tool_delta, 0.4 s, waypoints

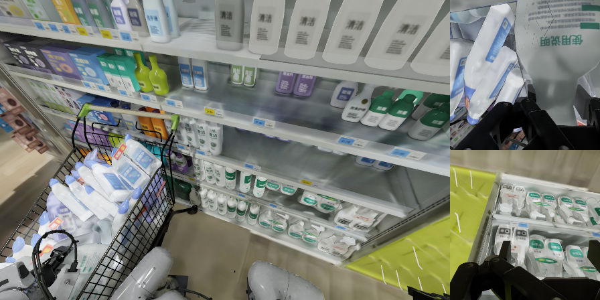R 577 680 56, 8 91 40, -98 0 18, 89. L -568 725 167, -22 71 67, -38 57 -73, 48. Camera 1134, -1 73 68, 100 1 0

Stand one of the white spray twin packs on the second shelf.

R500500500499499500501 L500480488488493518460
